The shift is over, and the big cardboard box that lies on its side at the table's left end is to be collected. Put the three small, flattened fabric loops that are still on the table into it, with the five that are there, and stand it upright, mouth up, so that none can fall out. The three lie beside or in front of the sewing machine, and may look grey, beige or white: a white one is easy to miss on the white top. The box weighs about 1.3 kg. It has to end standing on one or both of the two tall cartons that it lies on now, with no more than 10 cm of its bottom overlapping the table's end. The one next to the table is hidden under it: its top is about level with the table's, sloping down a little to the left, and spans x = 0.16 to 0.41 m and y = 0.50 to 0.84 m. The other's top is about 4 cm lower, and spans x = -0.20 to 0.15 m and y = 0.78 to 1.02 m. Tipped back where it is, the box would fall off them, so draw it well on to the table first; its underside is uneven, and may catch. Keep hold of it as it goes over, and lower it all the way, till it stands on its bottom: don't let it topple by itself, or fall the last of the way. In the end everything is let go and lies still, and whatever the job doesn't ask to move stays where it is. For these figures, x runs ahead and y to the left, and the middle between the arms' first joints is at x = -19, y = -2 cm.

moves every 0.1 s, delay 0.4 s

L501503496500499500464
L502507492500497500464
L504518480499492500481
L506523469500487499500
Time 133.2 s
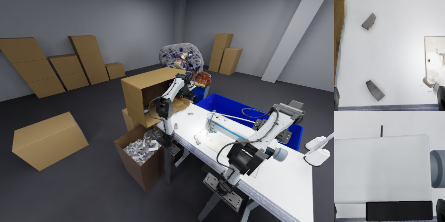C537 R641624356535587534570499429098 L547625454535588533569500428098

L506529460501480499500
L506532458502474498500
L506534461503470498500
L505535465503467498500
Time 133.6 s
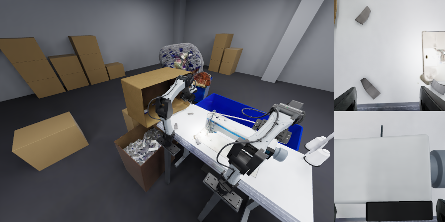C537 R641624356535587534570499429098 L549631450533590529569498428063

L505533469504466497500
L504533470504466496500
L506536468504466495500
L508539466505467495500
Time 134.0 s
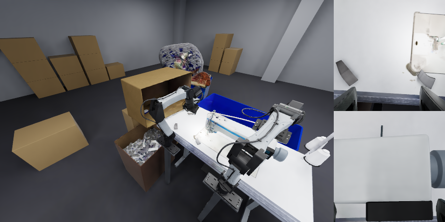C537 R641624356535587534570499429098 L552645431525592530577499436063

L512546462505469495500
L514550460506470494500
L515546464506473492500
L515541468506475492500
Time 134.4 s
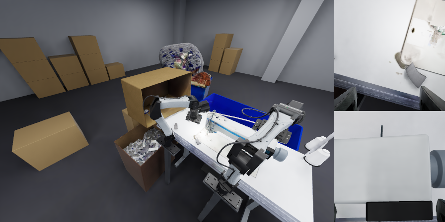C537 R641624356535587534570499429098 L555658416517593534589501454063

L511526481506479492500
L507516490505484493500
L502505501505489495500
L498500506506493497500
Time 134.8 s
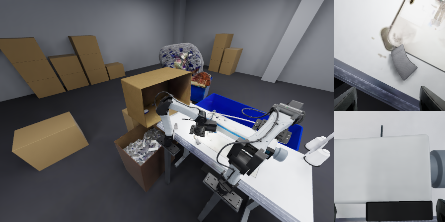C537 R641624356535587534570499429098 L560675400509592538596502472063

L495499508506495500500
L493499508507497501500
L492499509507498502500
L492499509507499503500
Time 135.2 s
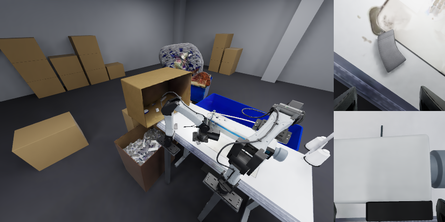C537 R641624356535587534570499429098 L564681394510592539599495485063

L493499508506499503500
L493499506504499503500
L493499505503500503500
L493499503502500503500
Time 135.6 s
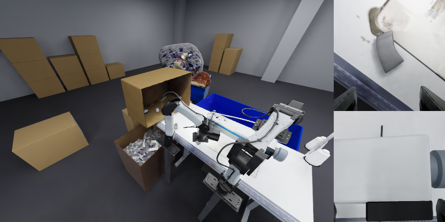C537 R641624356535587534570499429098 L564681394511591540599493487063

L495499502
L497500500
L499500500
hold
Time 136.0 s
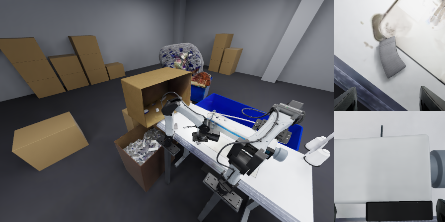C537 R641624356535587534570499429098 L563681395510589544599495488063

hold
L501503500
L502506502500499500500
L505517506503497499500
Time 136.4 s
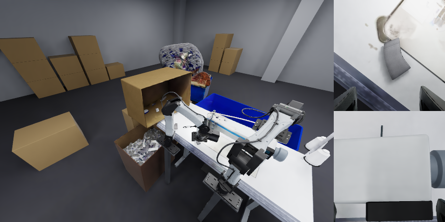C537 R641624356535587534570499429098 L562681396508589545599497488063

L509526509505495498500
L514534513506494496500
L520536516505493493500
L522530517503494491500
L522524515502496490500
L520515510500498491500
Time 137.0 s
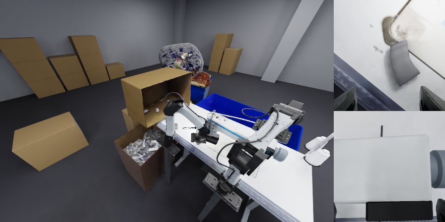C537 R641624356535587534570499429098 L560687398503587549599502489063

L518509507500500492500
L515505504499501494500
L511504502499501496500
L510503502499501497500
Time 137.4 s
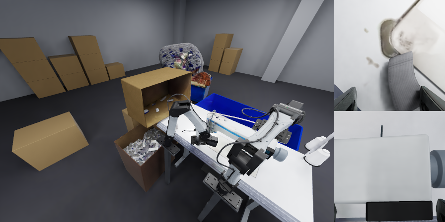C537 R641624356535587534570499429098 L562696403502585553600501495063

L508503502
L508503502
L506502501
L504502500
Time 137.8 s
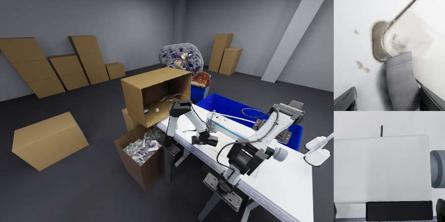C537 R641624356535587534570499429098 L564697403505584554600497496063

L502501500
hold
hold
hold
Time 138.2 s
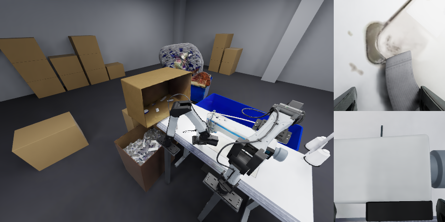C537 R641624356535587534570499429098 L566698404506584553600495496063

hold
L499501500500500501460
L499501500500500501460
L497501499500500501460
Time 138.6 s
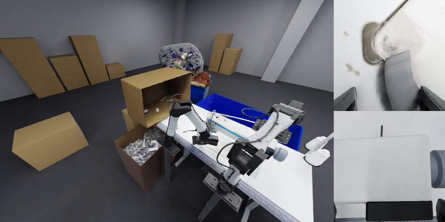C537 R641624356535587534570499429098 L567698404507584553600494495063

L496502498498500502475
L496503497497500502484
L496504496497500502488
L496503496497500502488
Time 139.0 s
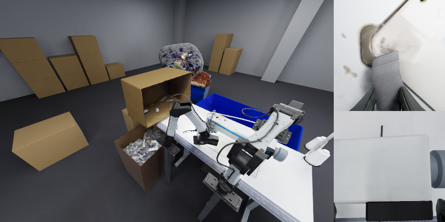C537 R641624356535587534570499429098 L567697404509584554600493495025

L497503496497500502488
L497503496497500502490
L497502497
L497502497
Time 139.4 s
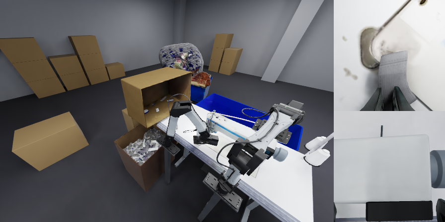C537 R641624356535587534570499429098 L567697405509583555600493495012

L497502497
L495497497
L493493498
L483481504498499502490
L474469510497499502490
L462460529498498502490
L457456546499498502490
L452461560500499503490
L451468565500501504490
L452473565500503505490
L456475563500505505490
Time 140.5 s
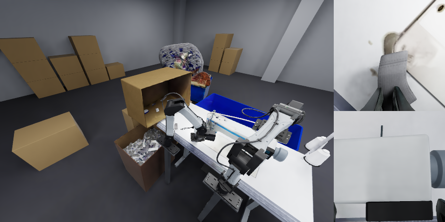C537 R641624356535587534570499429098 L561693406506587549600495497012

L457478561501507505490
L457481560503508505490
L455484561507508503490
L454486564511507501490
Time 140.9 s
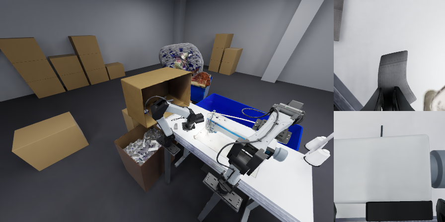C537 R641624356535587534570499429098 L543683429500590543599496509012

L451488568516506500490
L450487572519505501490
L449487576521504502490
L447486580522504503490
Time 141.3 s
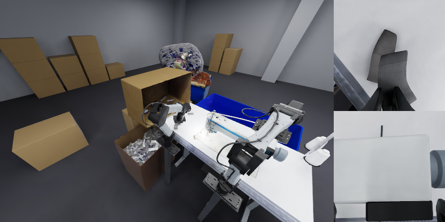C537 R641624356535587534570499429098 L524682445492593536599503515012

L447485581523503503490
L447482583524502504490
L455480583524502505490
L460479583525501506490
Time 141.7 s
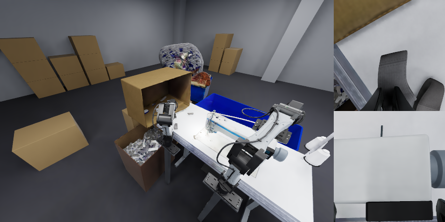C537 R641624356535587534570499429098 L504686460491592539598501520012

L463478583527500509490
L468483577526499510490
L476482562523499509490
L481482550519499508490
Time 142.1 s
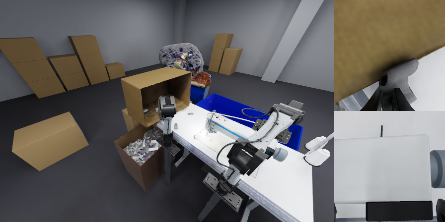C537 R641624356535587534570499429098 L492693471496592538598496520012

L484481540516498507490
L485480535514498507490
L486479534514498506490
L486477534515498506490
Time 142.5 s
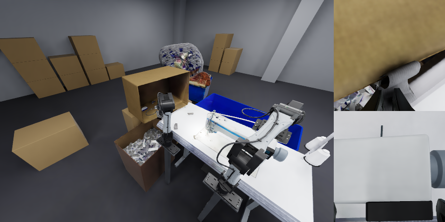C537 R641624356535587534570499429098 L486695484494588548598497519012

L486476534515498506490
L485475534515497507490
L485475534515497507490
L485475534515497507490
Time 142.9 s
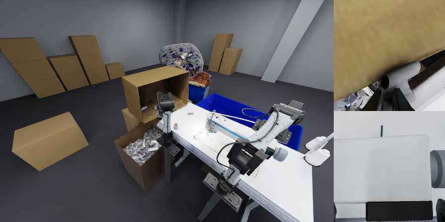C537 R641624356535587534570499429098 L486696485494588548598497518012

L486474533515497506490
L487472532515497506490
L489467528515498506490
L491461524515497506490
L493451521515497506490
L495441518515497506490
L494432521514497506490
L492427526513497506490
L487434538513496507490
L483443544512495507490
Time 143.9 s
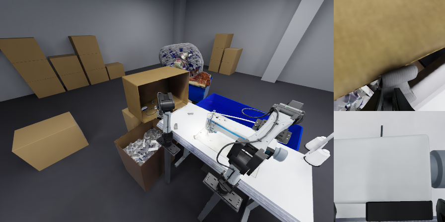C537 R641624356535587534570499429098 L486694484494587549598497518012

L478458552512494507490
L474472558511494508490
L473485555510493507490
L473487554512494508490
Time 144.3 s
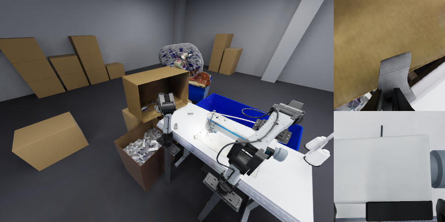C537 R641624356535587534570499429098 L485682489493584554598497518012

L473485549514494508490
L473482546515494508490
L476477540515495508490
L479473536515495508490
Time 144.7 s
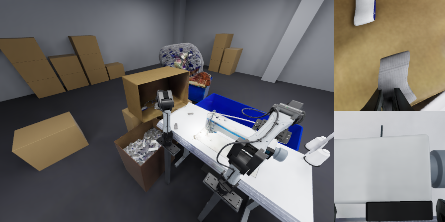C537 R641624356535587534570499429098 L482681501492584554598498519012

L481469532515496508490
L482467529515496508490
L483467528514496508490
L483468527514496507490
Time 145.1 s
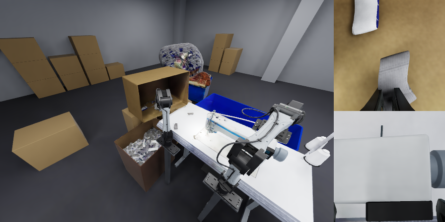C537 R641624356535587534570499429098 L480687506491584553598498520012

L484468526513496507490
L484468526513496507490
L486472523512496506490
L489480516509497505490
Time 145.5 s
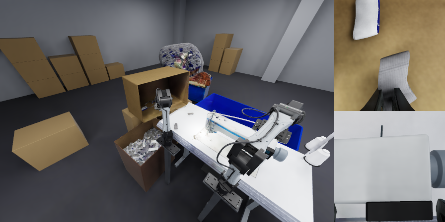C537 R641624356535587534570499429098 L479687508490583555598498520012

L494489508505498503490
L497493504503499501490
L499495502
L500497501
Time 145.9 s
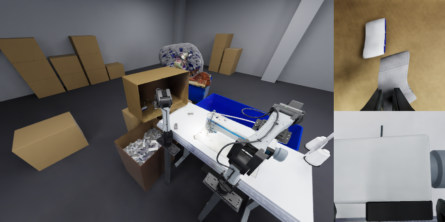C537 R641624356535587534570499429098 L477682513486579560598500521012

L501498501
L501498500
L501498500
hold
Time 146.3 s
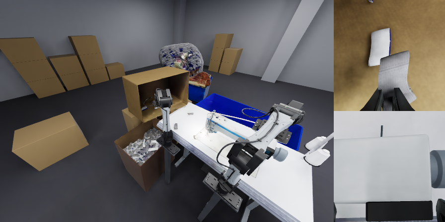C537 R641624356535587534570499429098 L475680514483576563597502523012

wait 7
L501501499
L502502498
L503508494498500499490
L504514491496500498490
L506523486494501497490
L508531481492501496490
L509536478491501496490
L509537478491501496490
L507531482493501497490
L506526486494501497490
L505522489495500497490
L504520491496500498490
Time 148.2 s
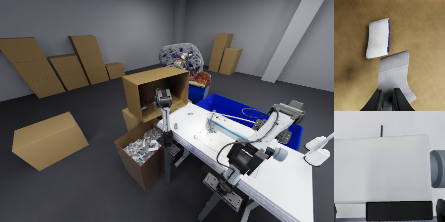C537 R641624356535587534570499429098 L476683512485578560597502523012

L504520491496500498490
L504520490495500498490
L504521490495500498490
L504521489495500498490
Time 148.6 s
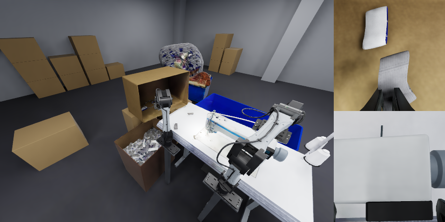C537 R641624356535587534570499429098 L477685510486580559598501522012

L504519491495500498490
L503514494497500498490
L502507498
L501502499
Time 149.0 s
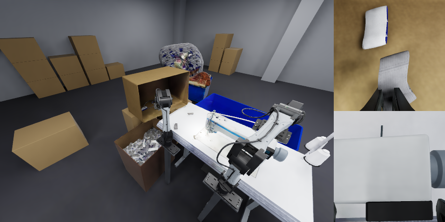C537 R641624356535587534570499429098 L477686510486580559598501522012

hold
hold
hold
hold
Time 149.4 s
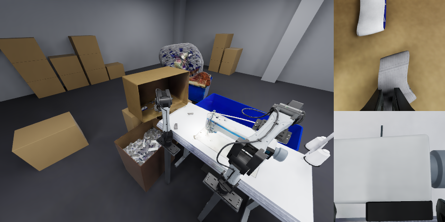C537 R641624356535587534570499429098 L477690508487582556598500522012

L500500500499500500540
L500500500499500500540
L500500500499500500540
L500500500500500500515
L500499500500500500510
hold
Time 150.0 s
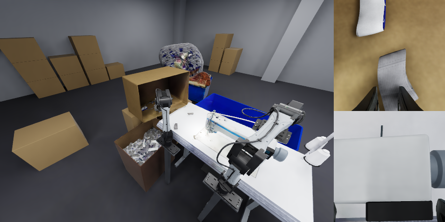C537 R641624356535587534570499429098 L478690508488582556598500522036

hold
hold
hold
hold
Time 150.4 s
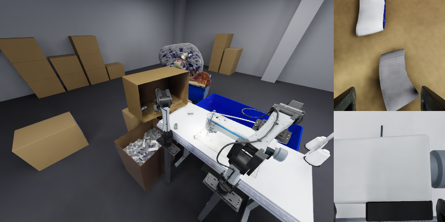C537 R641624356535587534570499429098 L478691508488582556598500522065

hold
L500494498
L501489496
L506477485499501500500
L511465476498502500500
L524458460497505500500
L537462446494507500500
L551483431487511500500
L561499423482513499500
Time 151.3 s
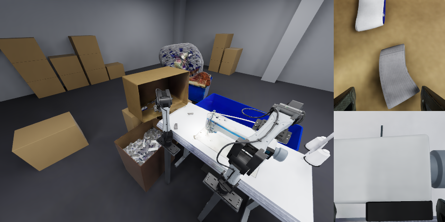C537 R641624356535587534570499429098 L478690506488583554598500522065

L562509418480513499500
L558510416480512500500
L554508417480511501500
L551506417481510502500
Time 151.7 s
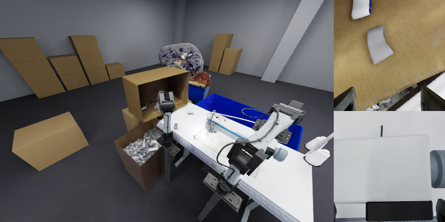C537 R641624356535587534570499429098 L489677493493584553599500514065

L543507423482508503500
L535508428483506504500
L518507446486502504500
L506507460490499505500
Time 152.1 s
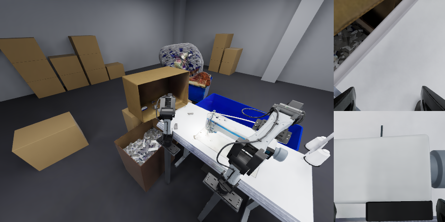C537 R641624356535587534570499429098 L510678471503592540600498497065

L496505474494497505500
L493504482496498505500
L492502486497499504500
L492502488498499504500
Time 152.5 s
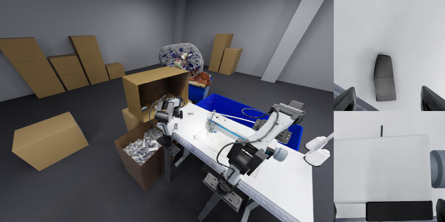C537 R641624356535587534570499429098 L525678454508596527599496486065

L492502489498500504500
L492502490499500504500
L493501491499500504500
L495501494499500503500
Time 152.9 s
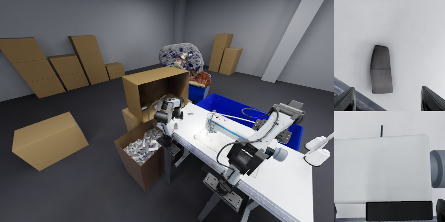C537 R641624356535587534570499429098 L525679451507597524599496488065

L498501497
hold
hold
hold
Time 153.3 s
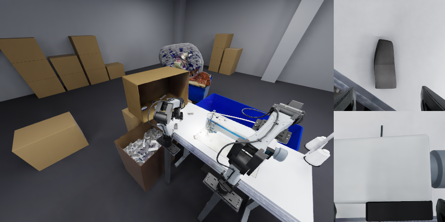C537 R641624356535587534570499429098 L524679449504597523599498489065

hold
L500503501
L500506501
L500517503
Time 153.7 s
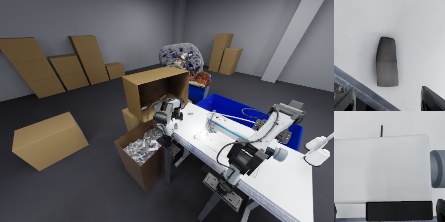C537 R641624356535587534570499429098 L523679448503597523599500489065

L500526506
L501535510502499499500
L503539515503499498500
L505533519505499498500
L506525522506499497500
L506514523507499497500
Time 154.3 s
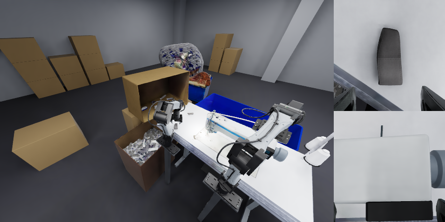C537 R641624356535587534570499429098 L522686446501598519599501489065

L505508521507499497500
L503504516505499497500
L501502513504499498500
L500502510503500499500
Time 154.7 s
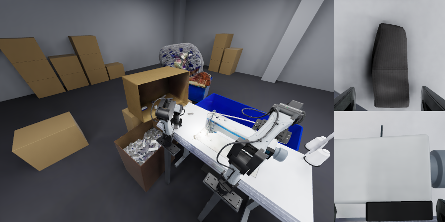C537 R641624356535587534570499429098 L522697446500598517599502489065

L501502508
L500502507
L500502507
L500501506
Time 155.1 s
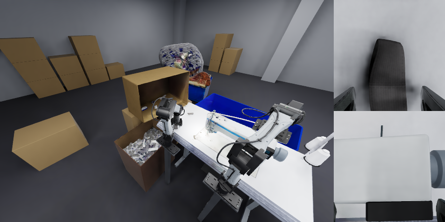C537 R641624356535587534570499429098 L523698449502598521599501490065

L500501504
L500500502
hold
hold
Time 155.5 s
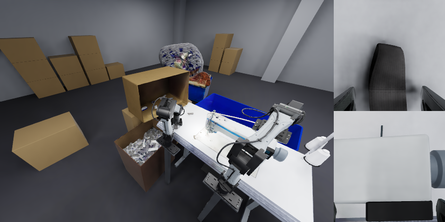C537 R641624356535587534570499429098 L523698450502598522600500491065

hold
hold
L500500500499500500460
L500500500499499500460
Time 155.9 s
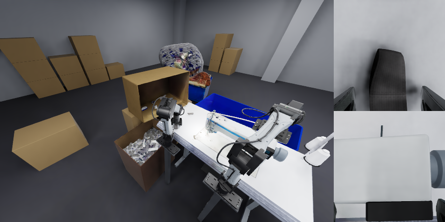C537 R641624356535587534570499429098 L523698451502597523600500490065

L501500500499499500460
L501499500500500499470
L501499500500500499471
L501499500500500499471
